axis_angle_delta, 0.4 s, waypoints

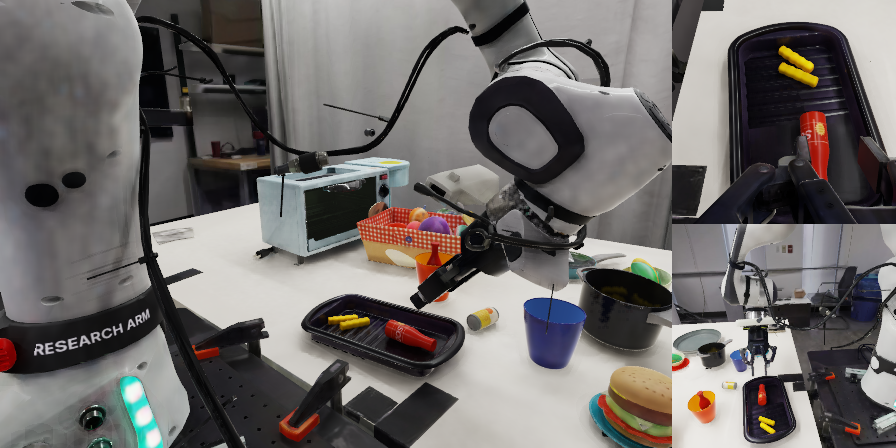R 400 -91 94, -2 69 -73, 100 3 0, 41. Camera -70 -396 360, 66 70 -27, 71 -70 -4

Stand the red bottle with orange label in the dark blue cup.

position: -0.2 -0.5 -2.2; rotation: -0.57 0.06 0.82 2.7
